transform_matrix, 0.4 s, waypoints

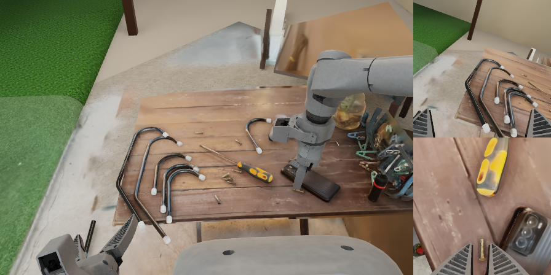R 562 -211 39, 2 4 -100, 93 -37 1, 18. L 350 264 148, 92 2 -39, 15 -94 30, 119. Camera -75 39 769, 76 0 -65, -2 -100 -3
right matrix: 0.370 0.929 0.023 0.562 0.928 -0.370 0.037 -0.211 0.043 0.008 -0.999 0.039; gripper: 0.018
left matrix: 0.360 0.147 0.921 0.350 0.334 -0.942 0.019 0.264 0.871 0.301 -0.389 0.148; gripper: 0.119

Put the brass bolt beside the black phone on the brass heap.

right matrix: 0.352 0.936 0.015 0.562 0.935 -0.352 0.031 -0.209 0.034 0.004 -0.999 0.016; gripper: 0.020
